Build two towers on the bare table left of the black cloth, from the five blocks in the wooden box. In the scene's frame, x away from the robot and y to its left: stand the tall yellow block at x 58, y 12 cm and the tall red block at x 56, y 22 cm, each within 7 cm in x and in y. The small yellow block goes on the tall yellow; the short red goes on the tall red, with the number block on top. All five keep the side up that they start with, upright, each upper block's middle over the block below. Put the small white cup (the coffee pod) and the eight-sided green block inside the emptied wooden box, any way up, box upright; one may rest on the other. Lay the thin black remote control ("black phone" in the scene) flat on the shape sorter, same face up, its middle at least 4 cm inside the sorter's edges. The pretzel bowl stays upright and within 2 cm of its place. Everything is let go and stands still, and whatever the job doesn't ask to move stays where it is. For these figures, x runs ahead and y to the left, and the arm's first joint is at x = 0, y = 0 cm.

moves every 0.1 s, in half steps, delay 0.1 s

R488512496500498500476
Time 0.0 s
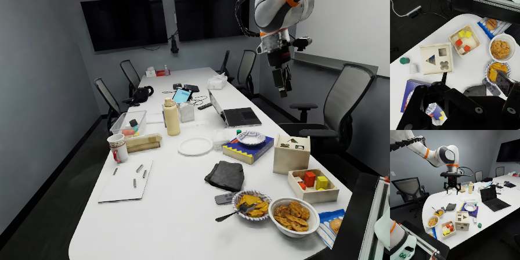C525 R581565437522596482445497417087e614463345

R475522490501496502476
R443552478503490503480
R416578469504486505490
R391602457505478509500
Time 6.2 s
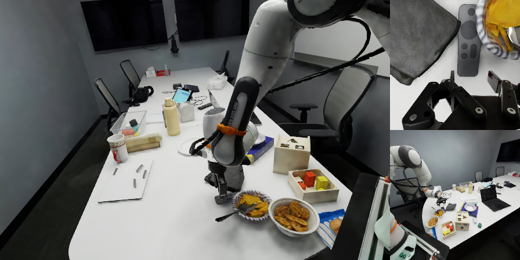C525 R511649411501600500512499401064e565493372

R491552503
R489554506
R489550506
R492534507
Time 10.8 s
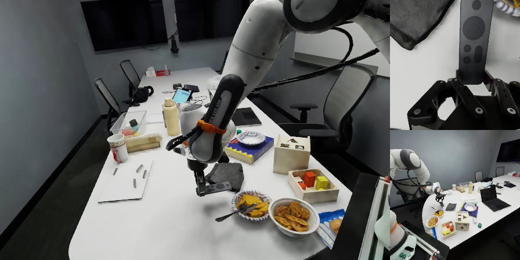C525 R492643410500600500513500401046e561495369

R512482485
R512482485
R512484485
R512484485
R512484485
R510482486
R510482488
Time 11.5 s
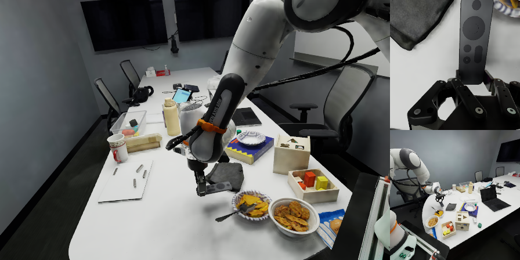C525 R493643409501600500513500401046e561494368

R509484488
R507486491
R507490491
R507490491
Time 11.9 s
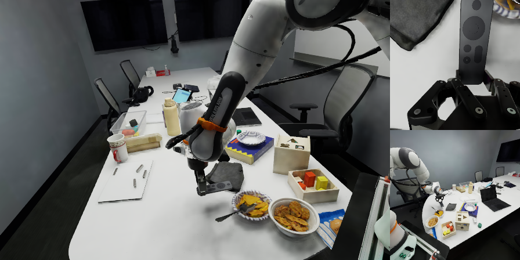C525 R493642409501600500513500401046e562493368

R507490491
R505490492
R505490492
R505490492
R505490492
R505490492
R504490492
R504492494
R502496495
hold
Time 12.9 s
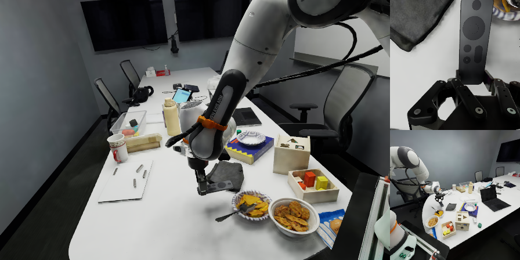C525 R494641408502600499513499401046e563492368

hold
hold
hold
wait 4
R498482501
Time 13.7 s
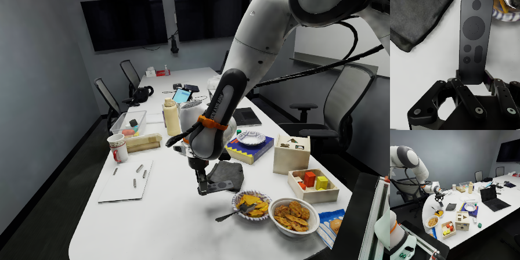C525 R494640407502600499513499401046e563492367

R498464501
R506414504500504500490
R513370508500506500490
R552348526500512500490
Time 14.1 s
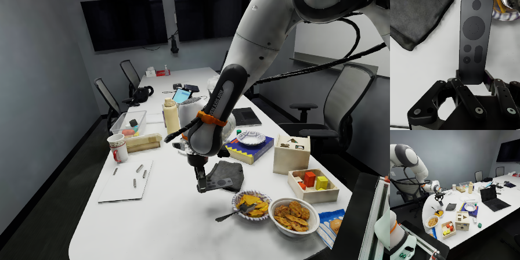C525 R493635408502600499512499401046e565489366

R590344544501518502490
R637380567501524502490
R668418582500528500490
R683458589500530500490
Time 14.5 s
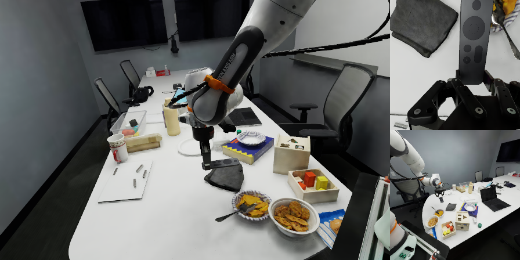C525 R504615415502600499502499400046e578477362

R685484588500530500490
R679494588503530501490
R671498591504530501490
R666496595508530499490
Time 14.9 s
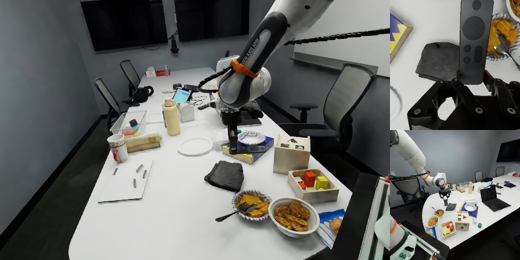C525 R532612428504600498483498401046e589472361

R665494596510530498490
R664494600512528493490
R667496601514524491490
R665502602510520492490
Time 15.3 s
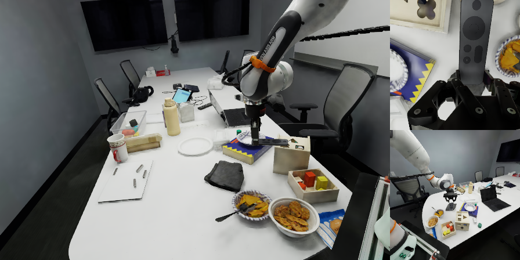C525 R557612442506600498465501406046e596470363

R663510603507518495490
R640526594505512502490
R618540589503506508490
R572558570502502512490
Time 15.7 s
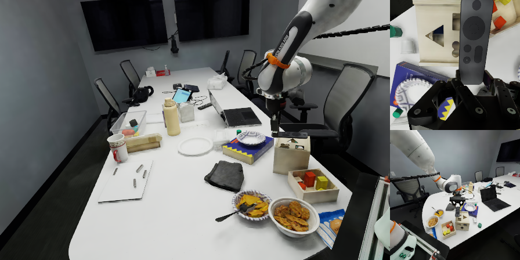C525 R581612452507600499454502411046e600471367

R536568553503498514490
R508556540503496509490
R495538534504494505490
R493520532505494502490
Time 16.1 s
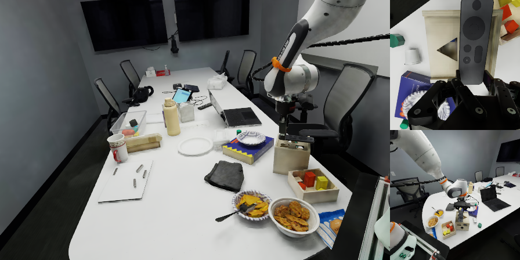C525 R589619456501600497452498412046e601474373

R495510534504494501490
R501506532506494500490
R505506530504494501490
R504508528504494501490
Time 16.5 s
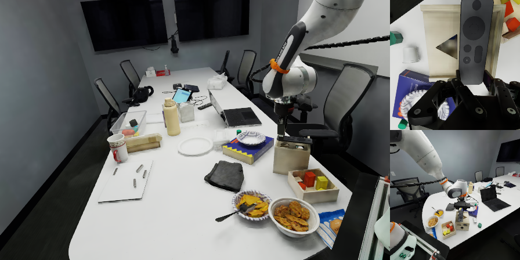C525 R587620457500600497453498412046e600475374

R504508528504496501490
R504508528504496501490
R504508528504496501490
R504508528504496501490
R504508528504496501490
R503508526504496501490
R504508524
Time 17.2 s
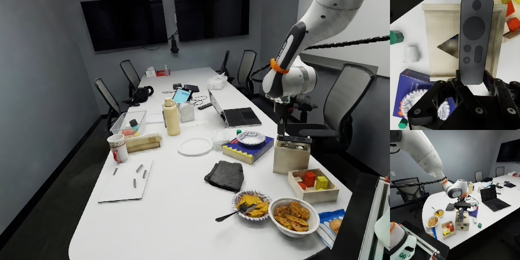C525 R588620457500600498453498412046e600475375

R502508516
R500506513
R500504511
R499504509
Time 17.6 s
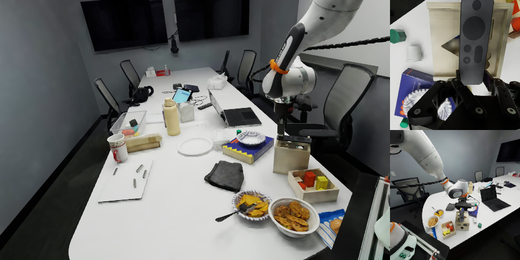C525 R588621459500600498454499411046e600476376

R501504508
R501504508
R501504508
R501504508
R501502508
R501502508
R500502506
R499502504
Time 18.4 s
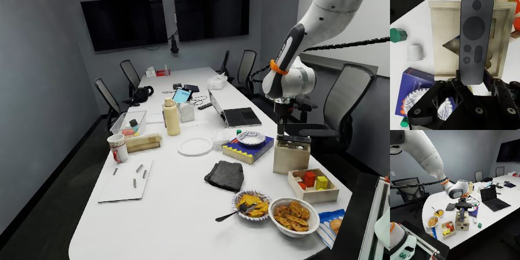C525 R588621460500600499454499411046e600476376

hold
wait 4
R500506500
R500512500
R500512500
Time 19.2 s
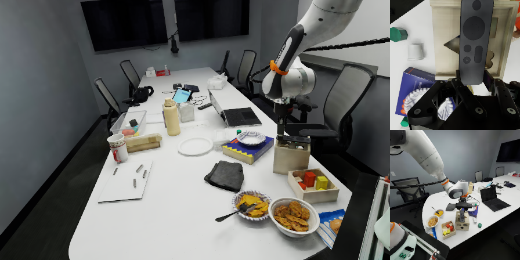C525 R588621460500600499454499411046e600476377

R500510500
R500504500500500500516
R500500500500500500516
R500500500500500500516
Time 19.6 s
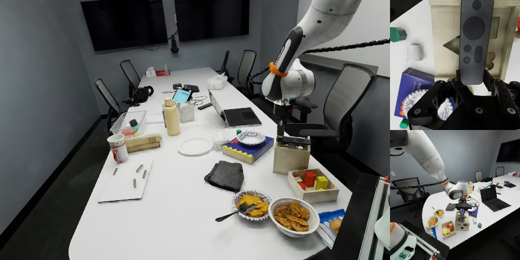C525 R588623460500600499454499411049e600477377

R500500500500500500509
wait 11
R500494489
R500488483498500501500
R500478483498500501482
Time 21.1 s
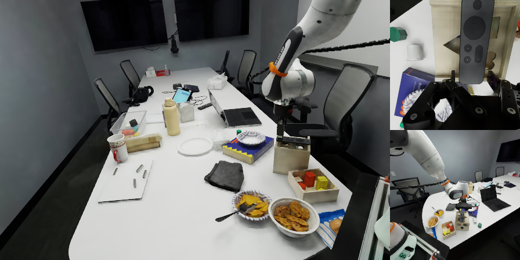C525 R588623460500600499454499411062e600477377

R500466483498500501482
R504454471499500503486
R510446458501500502500
R531452416500494500500
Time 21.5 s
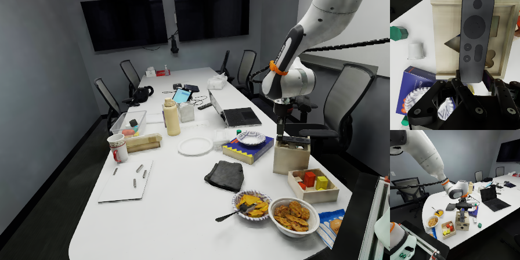C525 R588621460500600500454500411046e601476376

R551460382499490498500
R571470344501478496500
R584478321502468495500
R586488303502460495500
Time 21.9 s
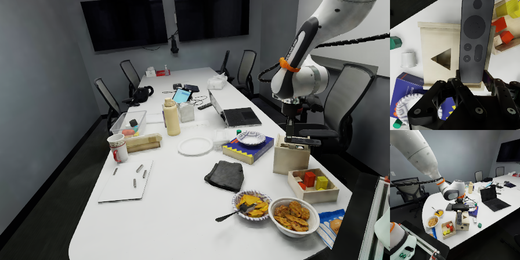C525 R594619447501600499460499408045e605470367

R584496293502454495500
R580538292497456497500
R574578292493460498500
R549594372499470503500
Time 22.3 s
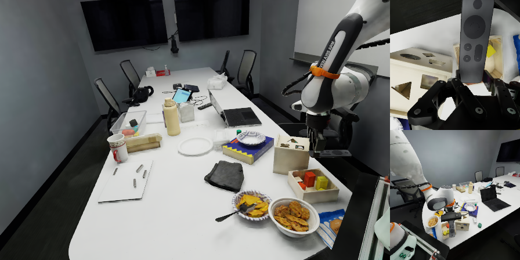C525 R607623419505600498480499402045e613465357

R530598453504476505500
R512584510505486507500
R506578534502492506500
R499556528499496504500
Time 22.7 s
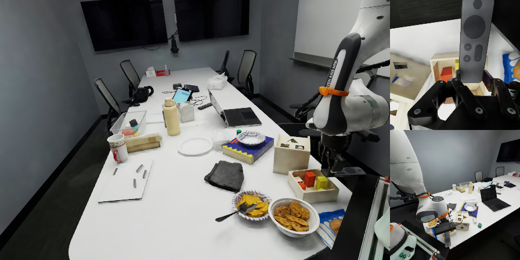C525 R612635409502600500491500400046e612469366

R499534522
R496518512
R496508506
R497504503
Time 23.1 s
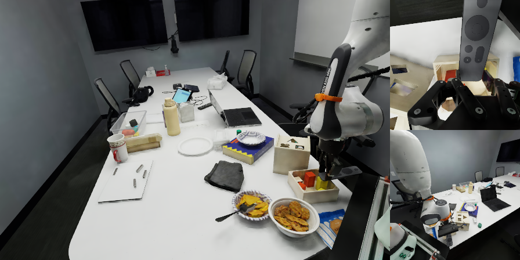C525 R612640412501600499492499400045e614473375

hold
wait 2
R501510502
R499520504
R499536504
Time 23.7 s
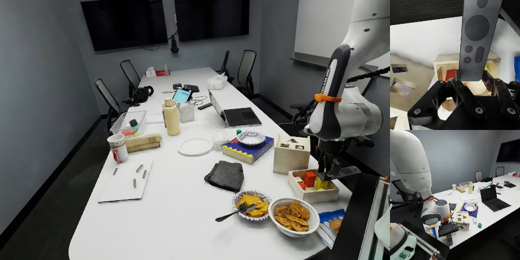C525 R612640412501600500492500400045e614474376

R500552506
R500562506
R501570502
R502568499
